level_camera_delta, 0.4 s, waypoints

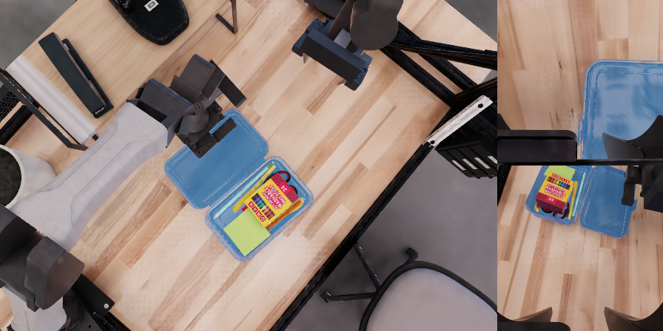R 152 606 227, -29 84 -45, -83 1 56, 74. L -120 694 111, 13 98 12, 67 0 -75, 74. Camera 723, 1 100 6, 100 -1 0

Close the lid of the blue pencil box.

R500500500500500500500 L500500500500500500426
